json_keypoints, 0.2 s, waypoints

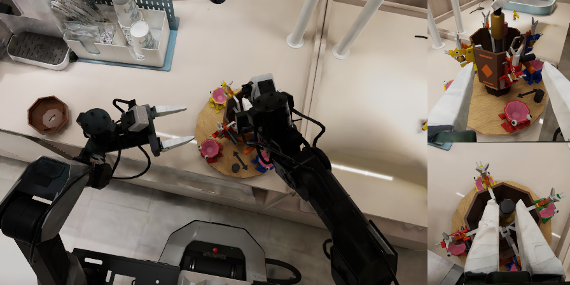R 470 -8 250, 70 31 -64, 40 -91 0, 14. L 399 133 229, 41 -91 -9, -91 -41 0, 69. Camera 164 24 935, 27 5 -96, 17 -99 0
{"right": {"points": [385.1, -45.7, 326.5, 462.6, 7.6, 250.0, 476.5, -23.8, 249.9]}, "left": {"points": [350.1, 242.3, 239.1, 358.4, 115.0, 228.7, 439.8, 151.6, 228.7]}}

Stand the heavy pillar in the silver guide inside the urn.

{"right": {"points": [382.2, -42.7, 321.7, 462.5, 3.9, 245.0, 470.7, -14.3, 245.1]}, "left": {"points": [350.1, 242.4, 239.1, 358.0, 114.9, 228.7, 440.3, 151.8, 228.8]}}
